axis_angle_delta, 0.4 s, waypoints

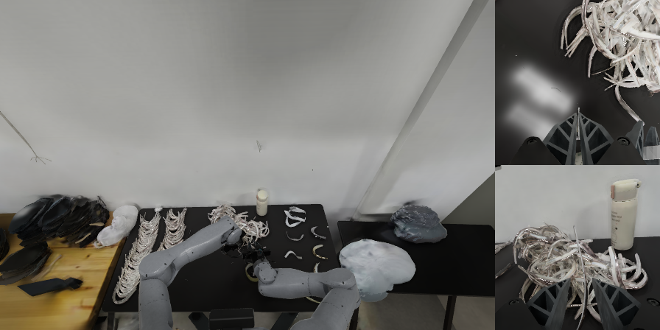R 498 -71 130, 91 20 -36, 16 -98 -14, 22. L 463 8 140, 11 -7 -99, 63 -77 12, 2. Camera -71 -44 1277, 71 -2 -71, -5 -100 -2

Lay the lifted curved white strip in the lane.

right position: -1.3 -0.4 0.9; rotation: -0.51 0.01 -0.86 0.1; gripper: 2.4
left gripper: 0.0
